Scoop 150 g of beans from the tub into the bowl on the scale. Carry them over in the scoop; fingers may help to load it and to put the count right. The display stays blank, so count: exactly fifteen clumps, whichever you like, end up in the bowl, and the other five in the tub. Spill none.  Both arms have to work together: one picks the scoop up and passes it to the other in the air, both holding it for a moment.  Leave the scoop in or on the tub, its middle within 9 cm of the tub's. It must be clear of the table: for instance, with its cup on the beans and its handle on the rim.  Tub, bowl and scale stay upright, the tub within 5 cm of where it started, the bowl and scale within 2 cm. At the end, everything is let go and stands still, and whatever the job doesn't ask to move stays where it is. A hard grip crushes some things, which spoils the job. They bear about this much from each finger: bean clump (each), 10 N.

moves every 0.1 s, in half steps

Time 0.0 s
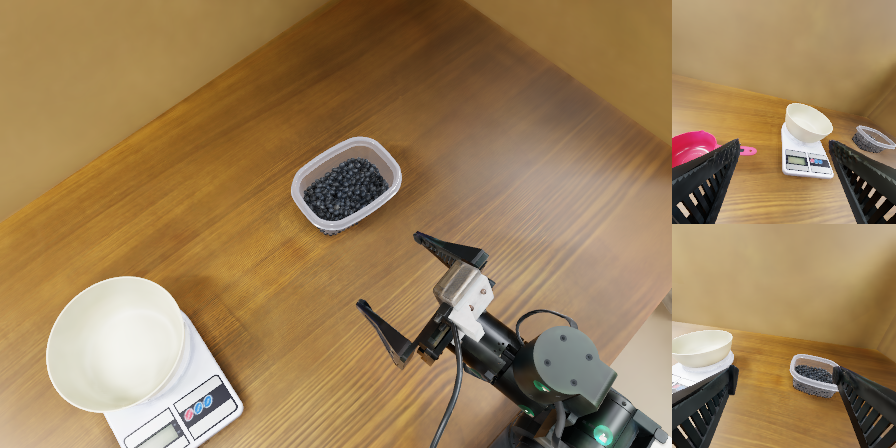C564 R514633304422502563562490578091 L437640231446511584580474555092

L494504500497494494500
L490508499492486488500
L476518497485468472500
L459512492481450464500
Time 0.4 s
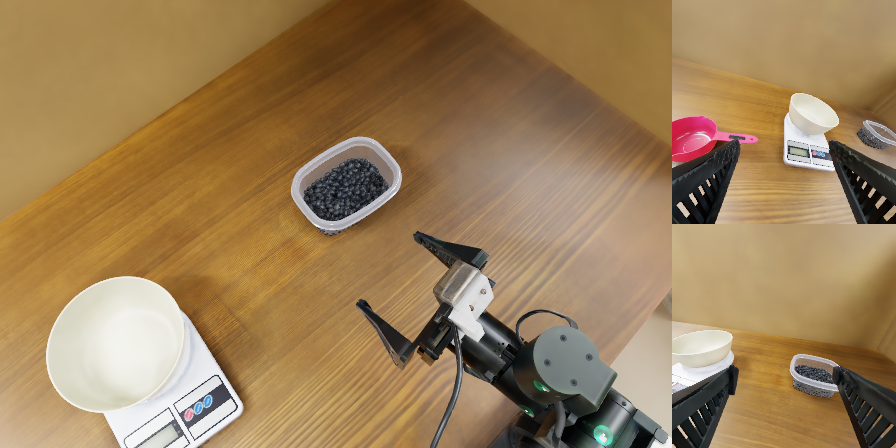C564 R514633304422502563562490578091 L437645232445521581576472559092

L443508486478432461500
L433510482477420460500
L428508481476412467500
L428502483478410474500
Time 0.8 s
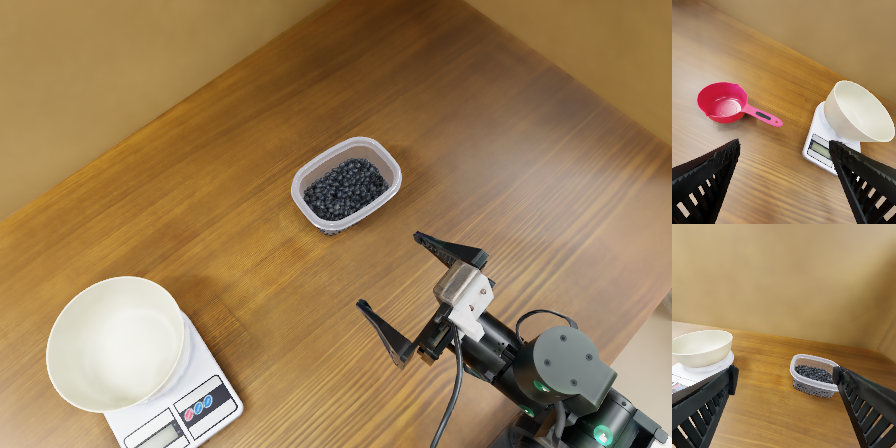C564 R514633304422502563562490578091 L431653231433557547542477588092

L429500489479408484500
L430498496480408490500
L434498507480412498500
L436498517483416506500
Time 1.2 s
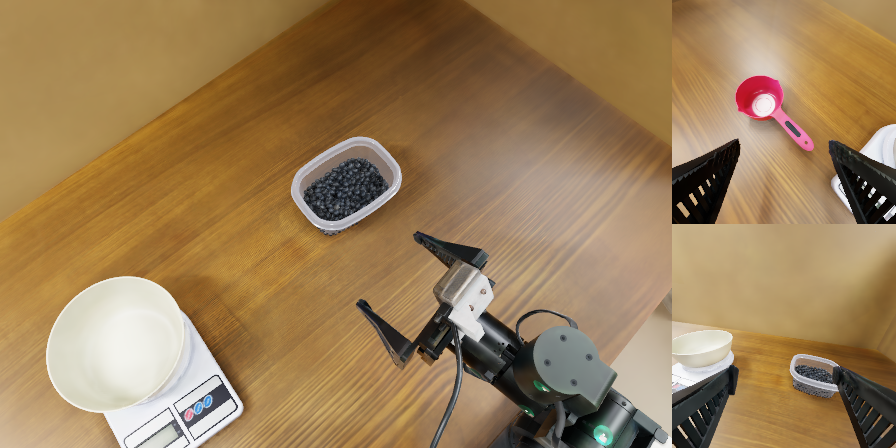C564 R514633304422502563562490578091 L423659229431572498500503600092

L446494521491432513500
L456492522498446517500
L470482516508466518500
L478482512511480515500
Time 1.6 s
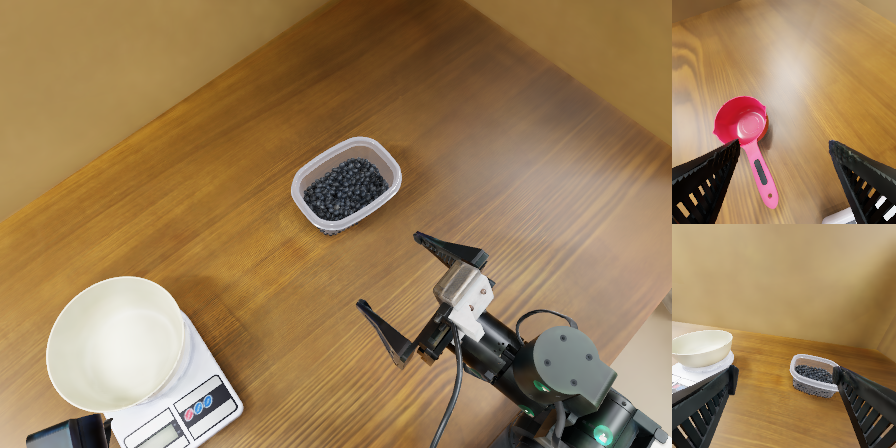C564 R514633304422502563562490578091 L418661232432570477477510597092

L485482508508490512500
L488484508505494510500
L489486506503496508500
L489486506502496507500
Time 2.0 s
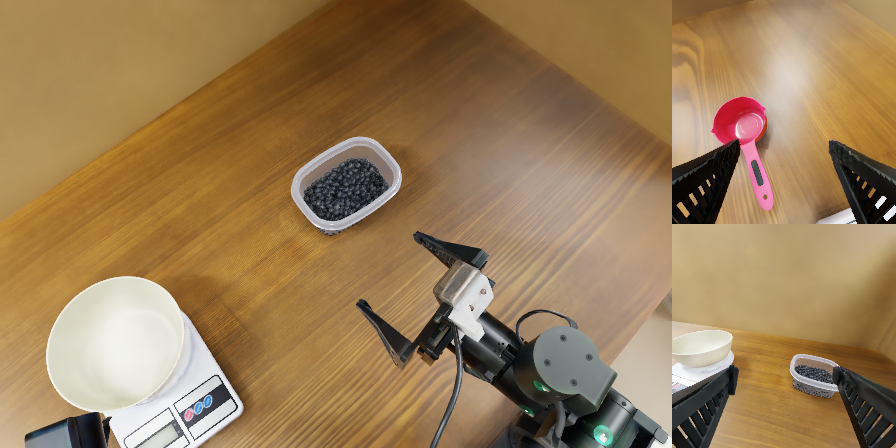C564 R514633304422502563562490578091 L418660232431569477473506596092

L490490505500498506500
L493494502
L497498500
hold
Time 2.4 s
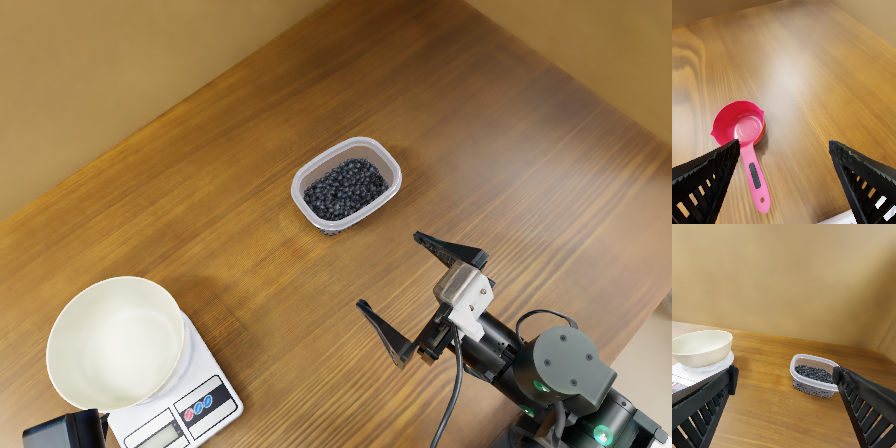C564 R514633304422502563562490578091 L417659233430567476472505596092

hold
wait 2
L509502490500498503500
L519504479497498506500
L543510453496496513500
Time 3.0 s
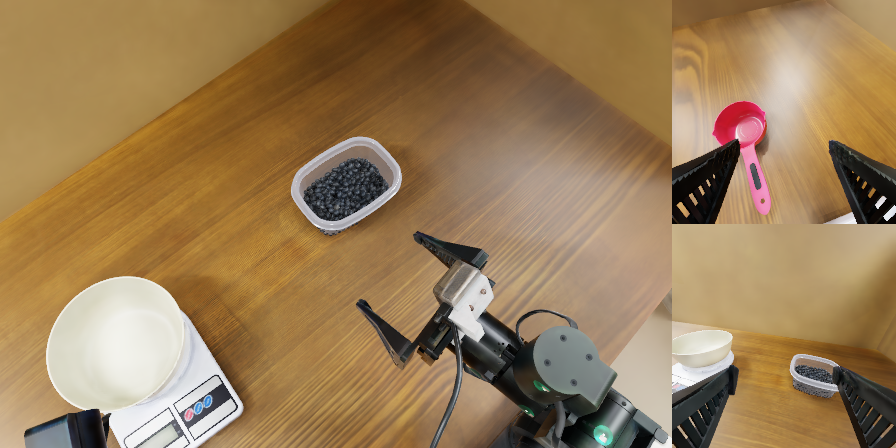C564 R514633304422502563562490578091 L417659232429566474471506595092

L566518430494494519500
L558530434497494521500
L536538452504492525500
L517550467504492522500
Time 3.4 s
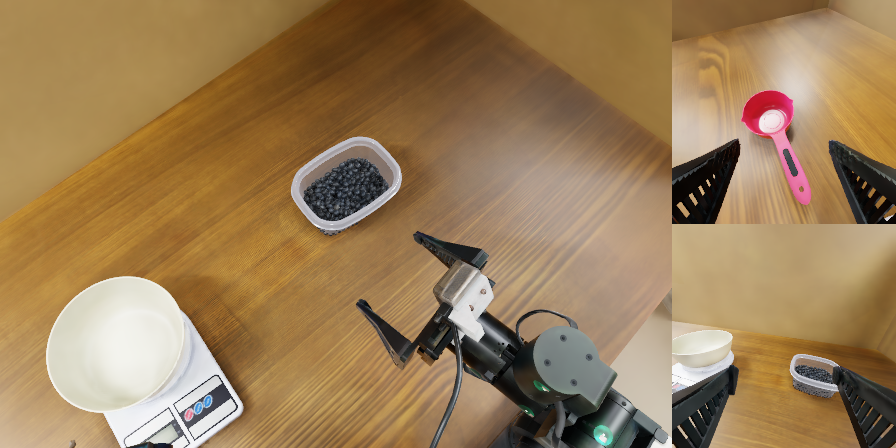C564 R514633304422502563562490578091 L426664223424558470469508595092

L506562478501496517500
L502556477499498513500
L503546473495500509500
L508526467493502507500
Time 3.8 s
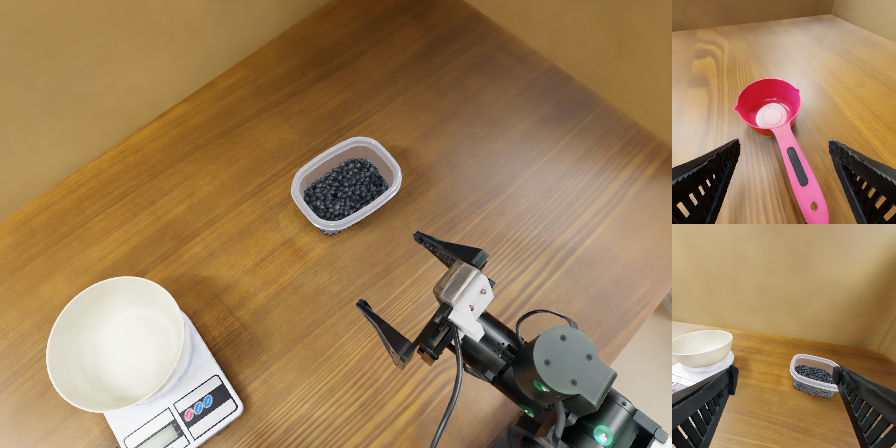C564 R514633304422502563562490578091 L425672222421553469466504594092

L511514464495502506500
L511506467496502504478
L510502471497502503478
L508500480500502503470
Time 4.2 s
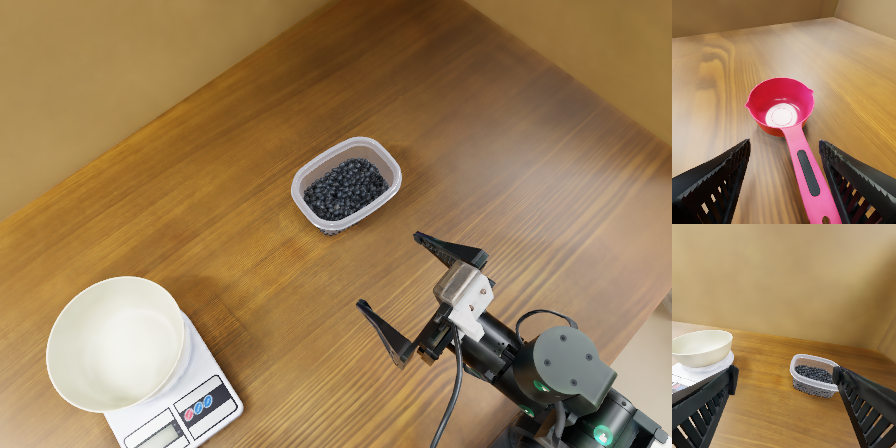C564 R514633304422502563562490578091 L426674217420550467466506594065

L508500485500502503479
L507498490501502501490
L507498493
L507500493
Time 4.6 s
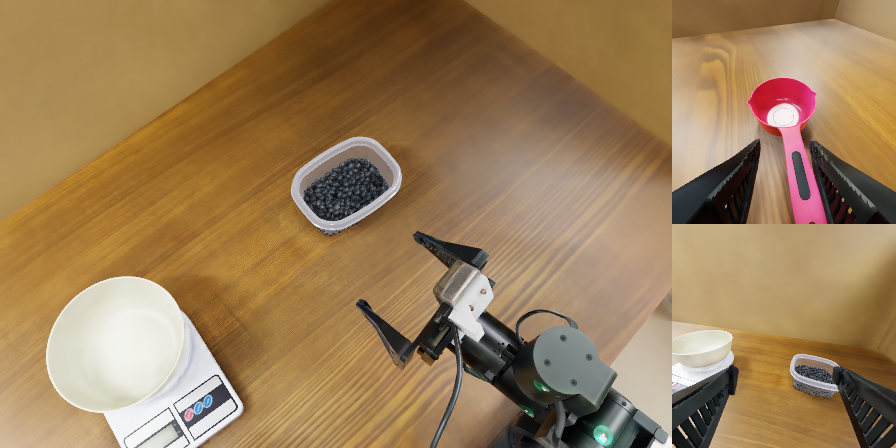C564 R514633304422502563562490578091 L426674217420550467465506594050

L507500493
L504500493500502500481
L503500494500502500481
L503500497500502500491
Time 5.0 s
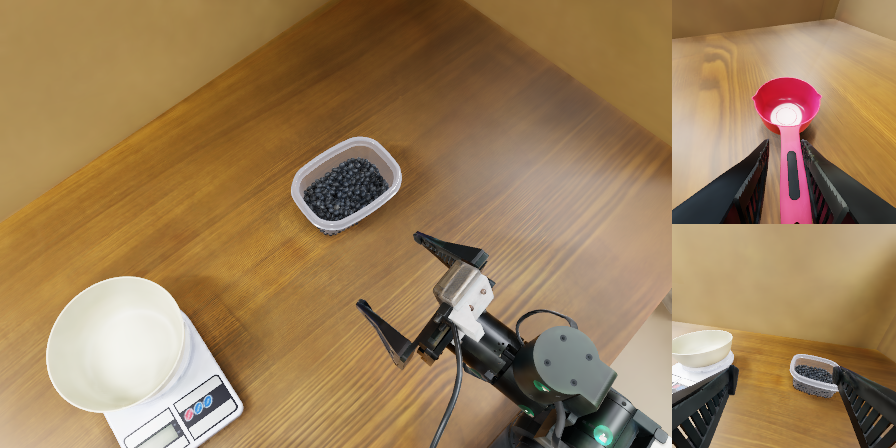C564 R514633304422502563562490578091 L427674216419550468466506594032

hold
hold
hold
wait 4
L500500500500500500468
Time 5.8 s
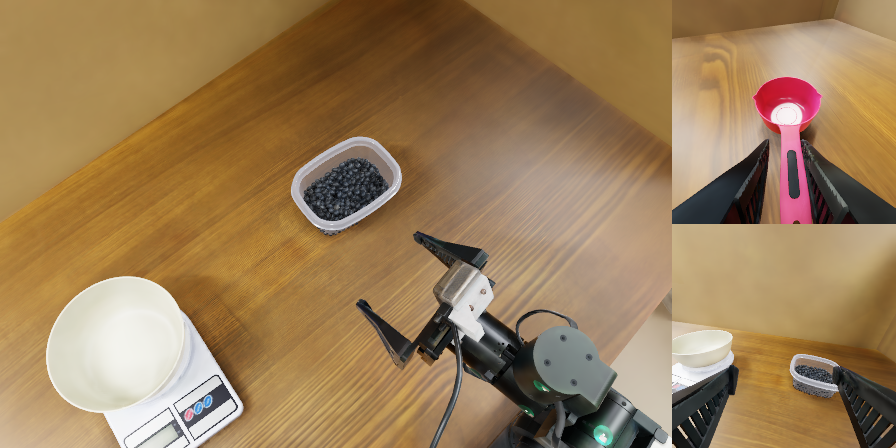C564 R514633304422502563562490578091 L427674216419550468466505594025

L500500500500500500468
L500500500500500500482
L500500500500500500482
L500500500500500500482
L500482500500504500490
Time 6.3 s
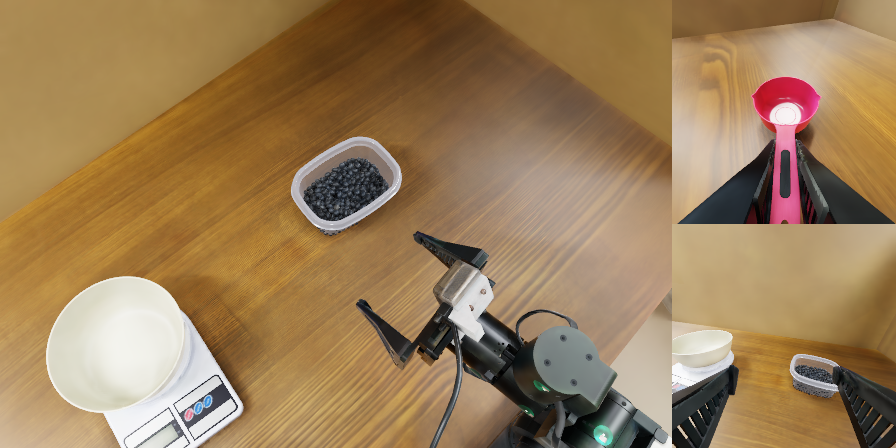C564 R514633304422502563562490578091 L427674216419550469467505594019

L500466500500508500490
L504426501500520500490
L506396497496530499490
L515384522496548499490
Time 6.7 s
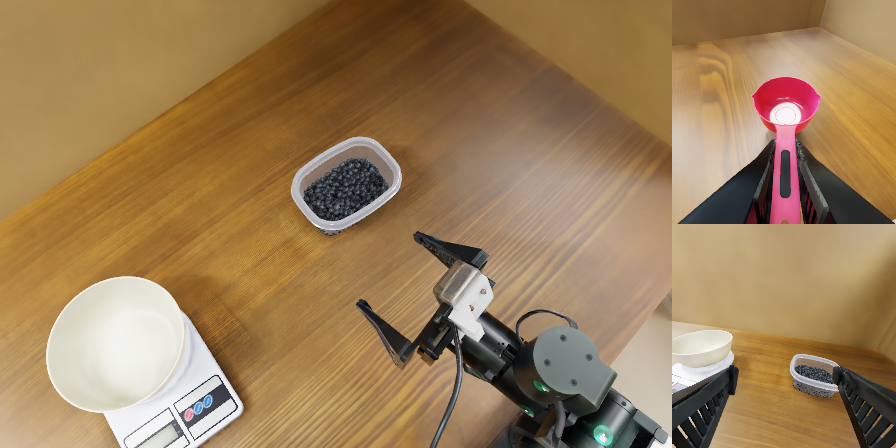C564 R514633304422502563562490578091 L428660217416551481477499597019

L523388546492564500490
L535418575483576501490
L541440594479584502490
L549462610476588502490
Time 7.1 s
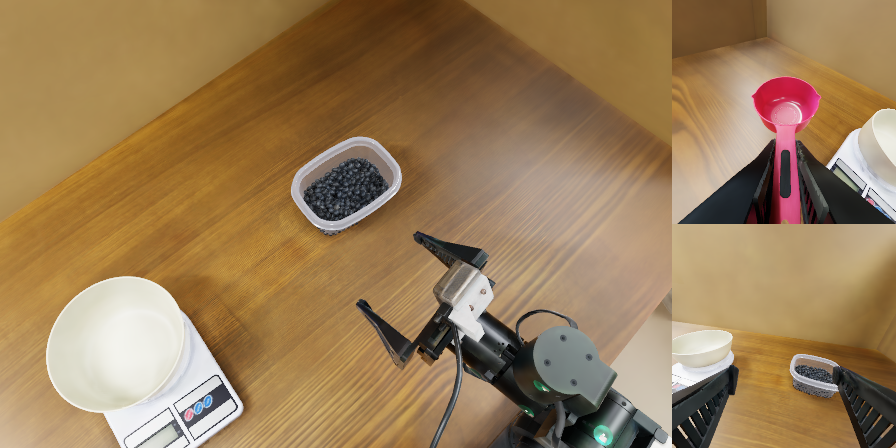C564 R514633304422502563562490578091 L433645230414548517515493599019

L554474609473592503490
R497502506494502495460 L560490606469594504490
R496504513488502489460 L567502610468598506490
R491506530473506476460 L576510615471602506490
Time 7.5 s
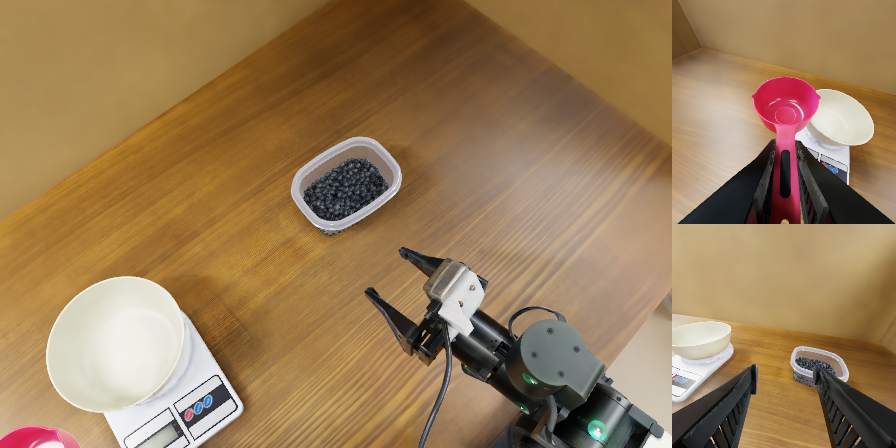C564 R513638305423513563562491578046 L440639248427546551556496583019

R486488542465508470476 L583516619473604505490
R478480553459510465489 L589524622476604505490
R473482559454510464500 L592524625480604504490
R468488568454510464500 L597520632487604502490
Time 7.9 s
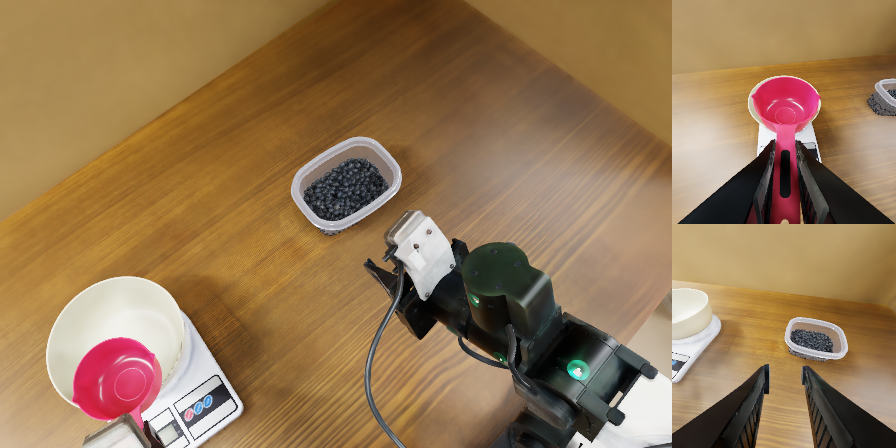C564 R512642312434546560565494576029 L450642263452550572585505553019

R465490574453512465500 L600508637494602497490
R461496578455512467500 L600514637497594497490
R460504583455512467500 L598526633498586496490
R459510587455514467500 L588546623498570496490
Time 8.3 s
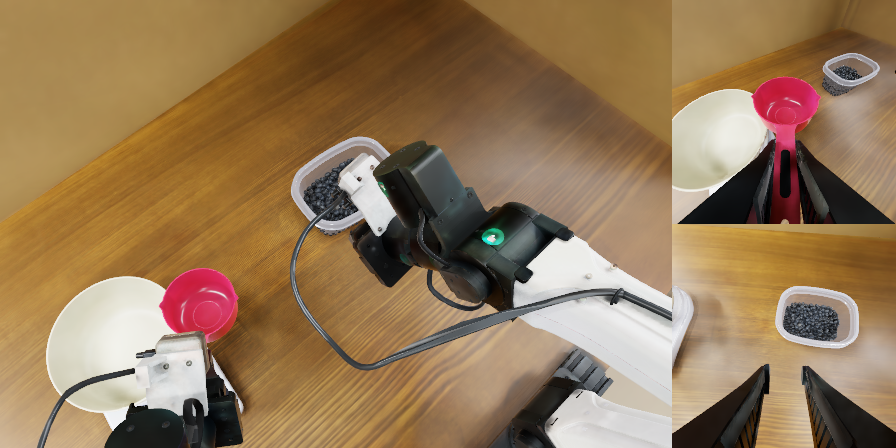C564 R507649324460583538570500572029 L463648287489554584599507508019

R460520588456514465500 L579560615498556496490
R461528587457514467500 L571568606498542496490
R466534585460514466500 L568572600497536494490
R471526571472512477500 L556554581500528494490
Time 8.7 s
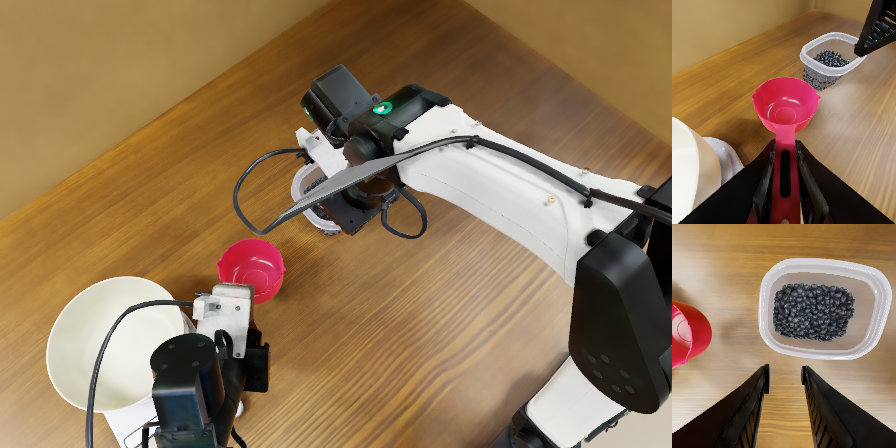C564 R502657335485598511574504567029 L471662302505558582599506490019

R476516559485510487500 L542536563503522494490
R486498539497508494500 L529512540504516493490
R490488529503506500500 L523498529504512493490
R495486523504504501500 L518492522505510494490
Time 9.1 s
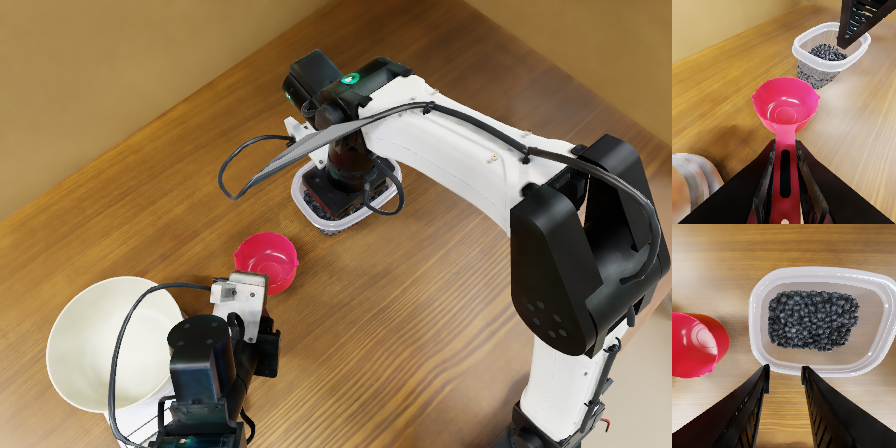C564 R500659339489599506576504565029 L473666306508558581599506486019

R495488520 L516492520505510494490
R495490520 L516494518503510494490
R495492520 L516496518503508494490
R498494514 L513496512501506496490
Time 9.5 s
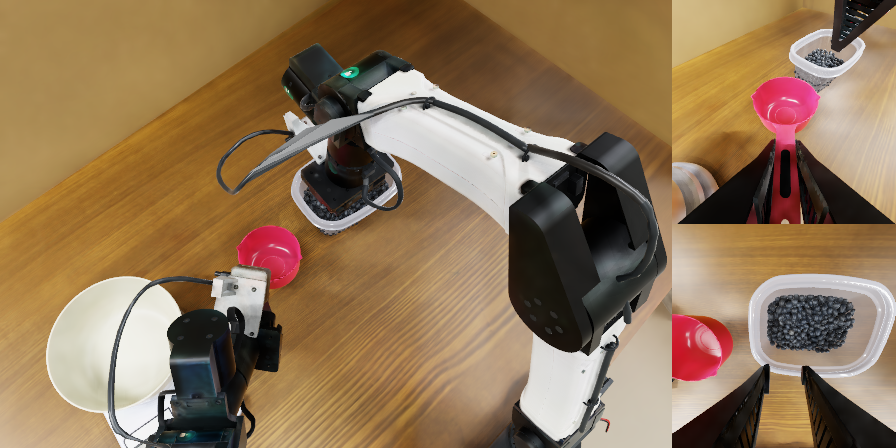C564 R500658340489599506577504564029 L474665308511556582599505484019

R500496508 L509500505
R500498506 L506500503
hold
hold
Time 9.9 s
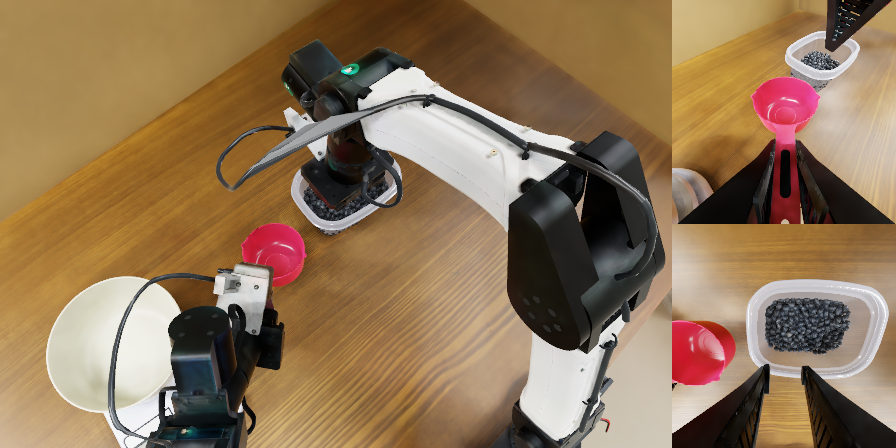C564 R500658341489599507577504564029 L475665309513556582598504482019

hold
hold
hold
hold
R506500508501502501500 L503500511500502500490
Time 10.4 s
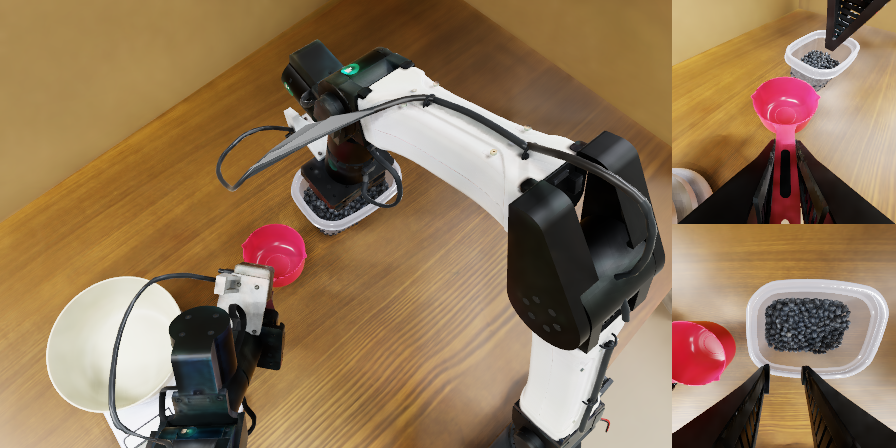C564 R500658341490599507577504564029 L476665309513556582598504482019

R511498518 L507498522
R523498537504506501500 L511496529503504500490
R531496555507508504500 L513494531
R528498550507506501500 L509496519
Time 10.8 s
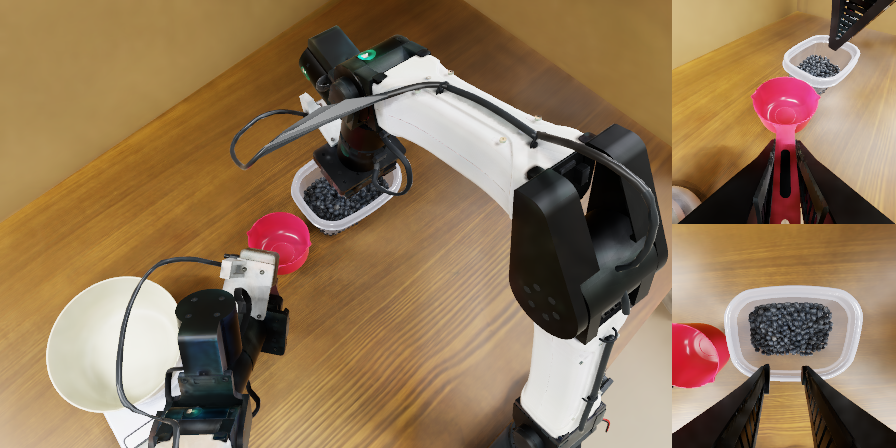C564 R504657347489599509581503558029 L477665314514556582598504481019

R519498542507502501500 L505498507
R505498521504496501500
R498498511504494501500
R496498507503494503500
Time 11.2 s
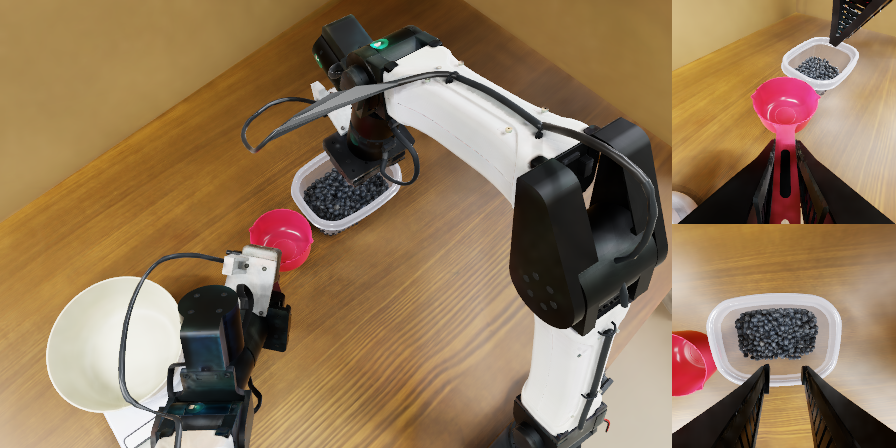C564 R506657350490599511582503557029 L477664314514555582598504480019

R495498506503494503500
R495498506503494503500
R493498505503494503500
R496498502
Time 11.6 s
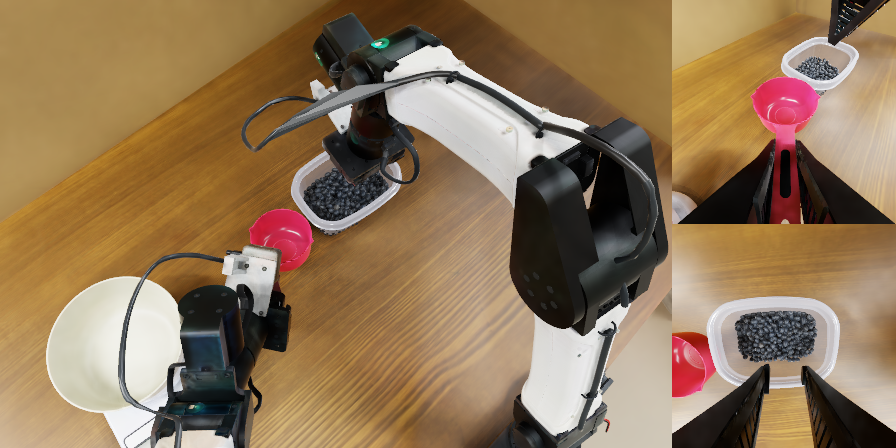C564 R506657351489599512582502558029 L478664314514555582598504480019

hold
hold
hold
hold
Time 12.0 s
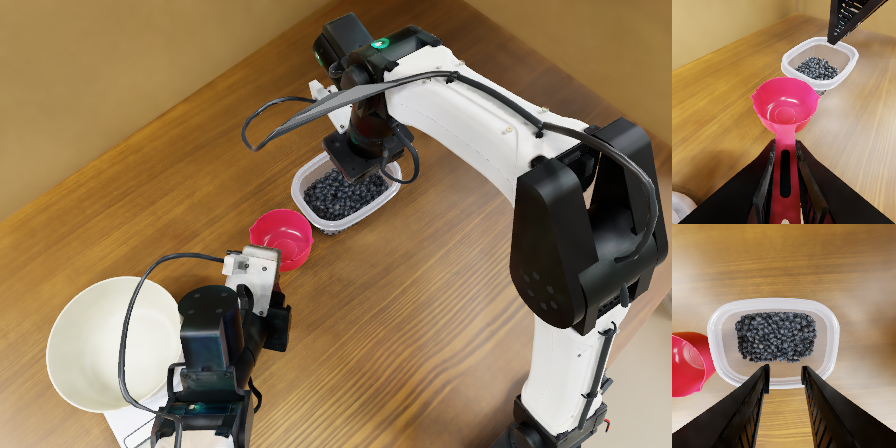C564 R506657351489599512581502559029 L478664314514555582598504480019

hold
R482516511503492500500
R463532523506484503500
R457558523503468497500
R458574516498456490500
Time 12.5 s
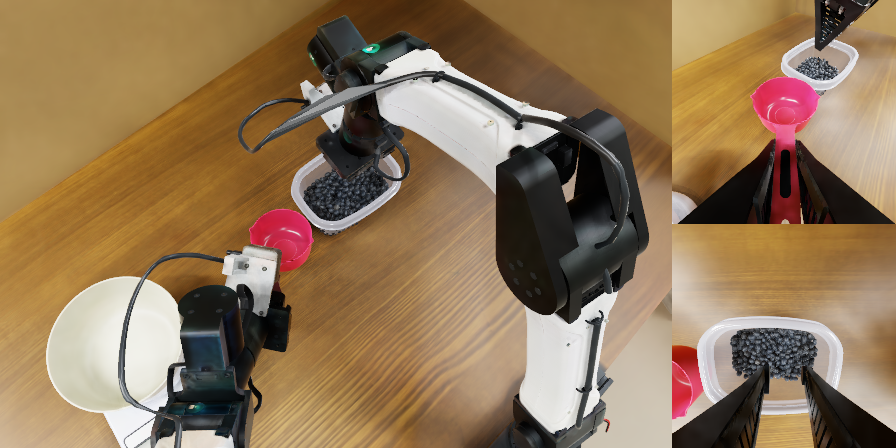C564 R503663356488598514576500565029 L478664314514555582598504480019

R469574499492462490500
R478568488490474491500
R488556484488486492500
R491552483487492494500
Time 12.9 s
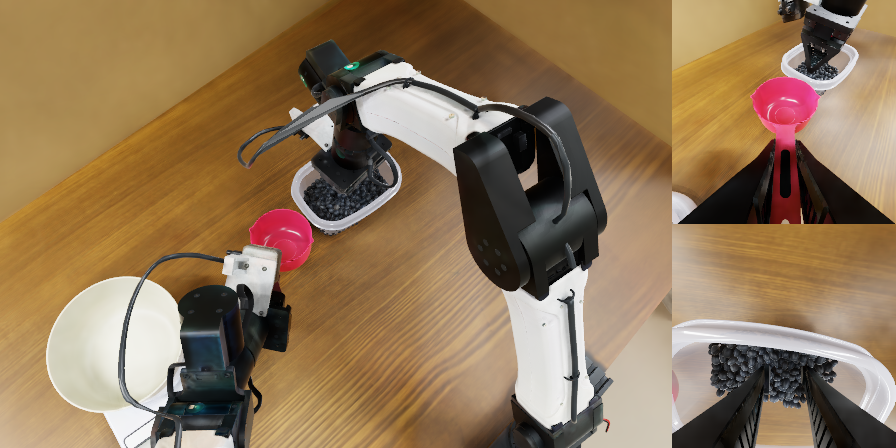C564 R502674355492599507568500573029 L478664314514555582598504480019

R491542483490504496500
R489534485491514498500
R491532486489548501500
R491532486487578505500
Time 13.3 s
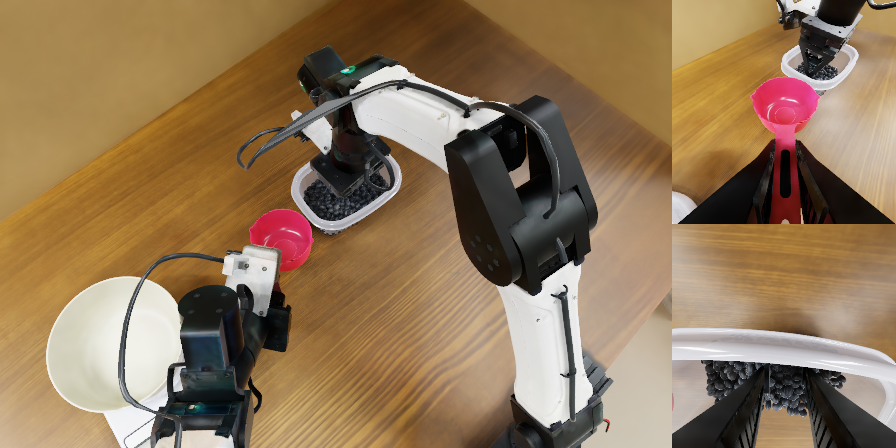C564 R502676356492600506575502566029 L478664314514555582598504480019

R492528485490546502500
R492526485494502497500
R495526485494484495500
R494526483494484495500
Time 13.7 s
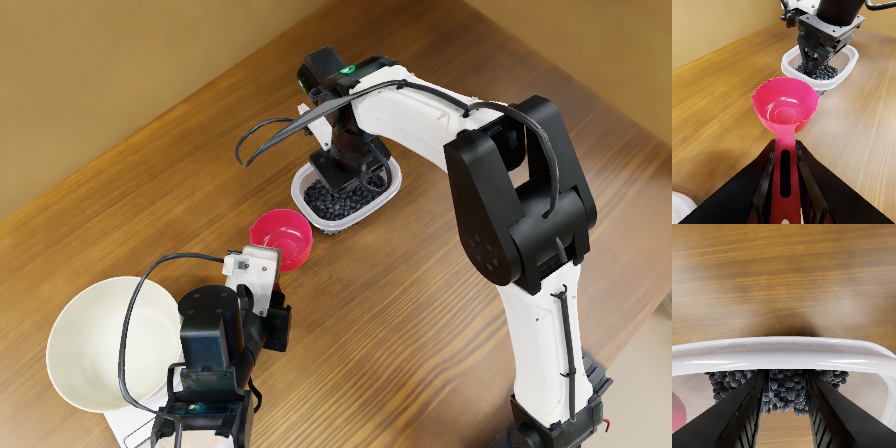C564 R501676356492599506581503558029 L478664314514555582598504480019

R494526483493490496500
R494526483493494496500
R494526483493496496500
R495526485493496496500
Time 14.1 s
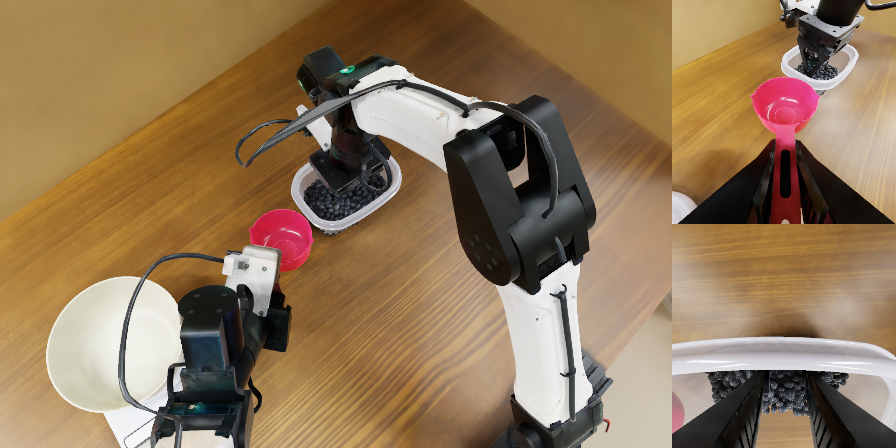C564 R501676356492600506580503560029 L478665314514555582598504480019

R495524485494496497500
R495524485494496497500
R495524485494498497500
R495522485494498497500
R495524485494498497500
R495524485494498497500
R495524485494498497500
R495522485494498497500
R495524485494498497500
R495522485494498497500
R504526490498476490500
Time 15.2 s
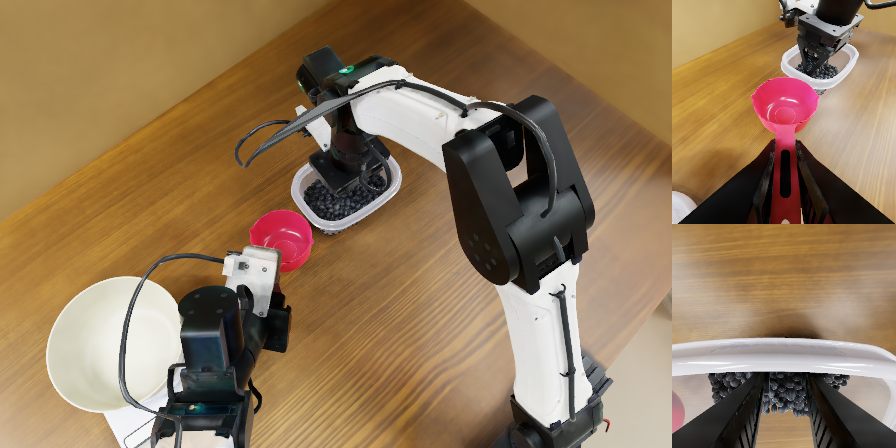C564 R501676356492600506579503561029 L478665314514556582598504480018

R513530495501456482500
R513528495498504487500
R511528494497560494500
R498528482487564505500
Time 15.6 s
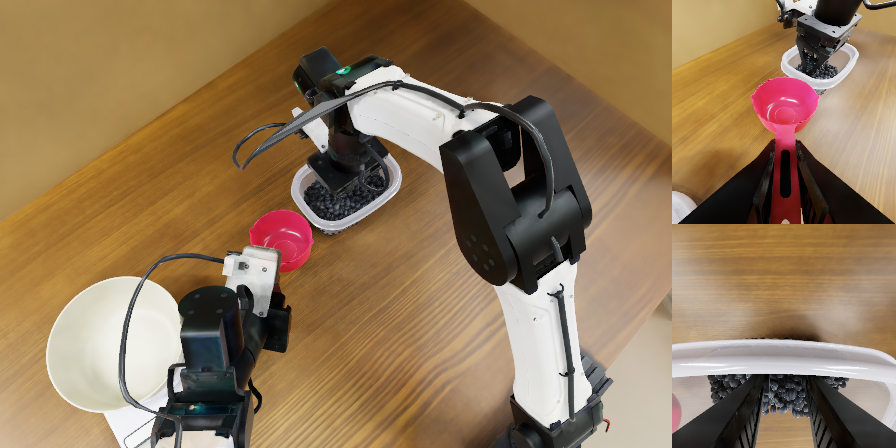C564 R501676356493600507581501559029 L478665314514556582598504480018

R482528470479548514500
R483528471485482508500
R485528472489428503500
R492526479493452499500
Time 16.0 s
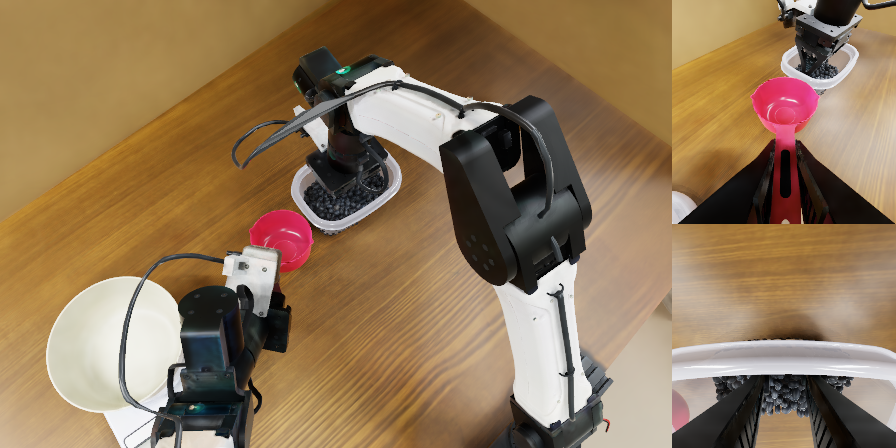C564 R500676355492600506580503559029 L478665314514556582598504480018

R502522489496496496500
R505522488494514497500
R505522488494516497500
R505522488494510497500
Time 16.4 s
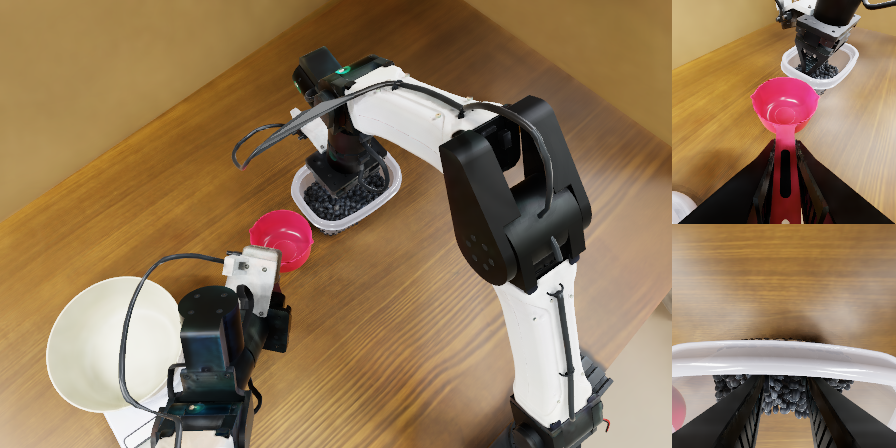C564 R500676355492600505577503564029 L478665314514556582598504480018

R505524488494508497500
R505522488494506497500
R505522488494506497500
R505522488494506497500
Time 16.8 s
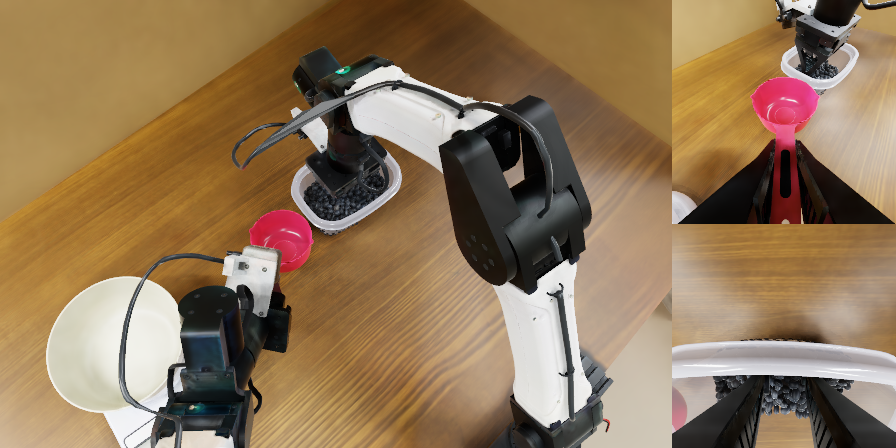C564 R500676355492600505578503563029 L478665314514556582598504480018

R505522488494504497500
R505522488496504496500
R505522488496504496500
R505522488494504497500
R505522488494504497500
R505522488496504496500
R500526494494528500500
R494530500496550504500
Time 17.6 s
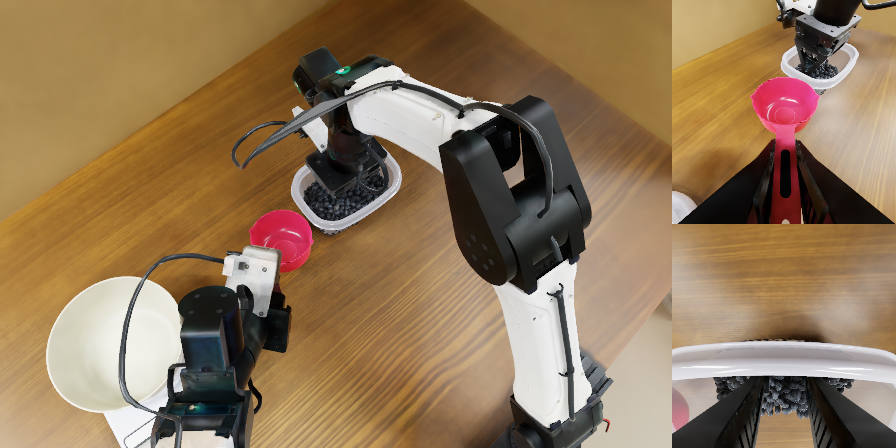C564 R500676356491599505581504558029 L478665314514556582598504480018

R500530503497566503500
R507530507500574500500
R518530495498524490500
R528530485496474480500
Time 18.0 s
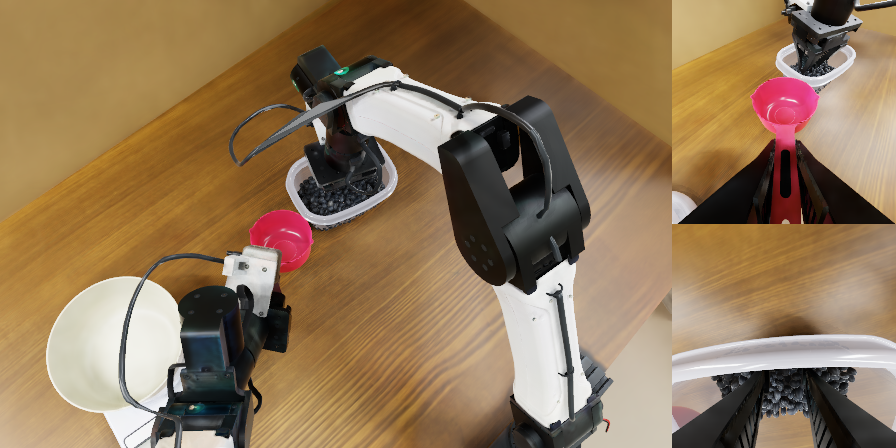C564 R499676357490599509592506540029 L478665314514556582598504480018

R529530475492428479500
R531530466489400476500
R518528462487400485500
R507528460484408494500
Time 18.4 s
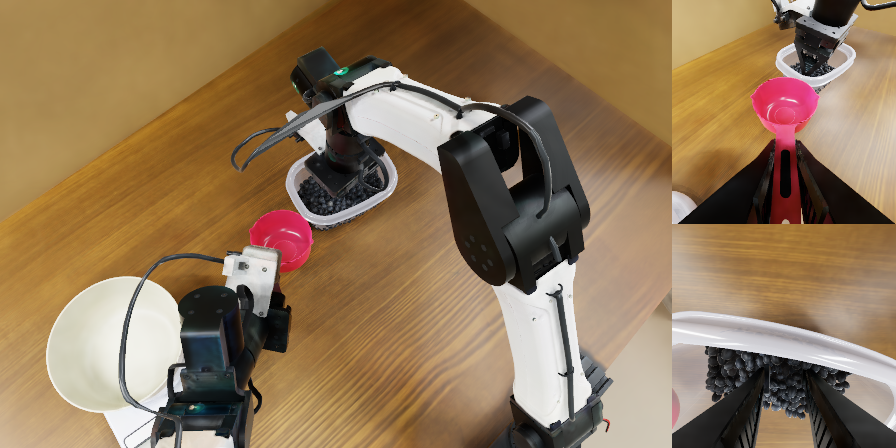C564 R500676355493600506569501573029 L478665314514556582598504480018

R497528470486464501500
R489528479486516509500
R499524486490544505500
R509520490492556500500
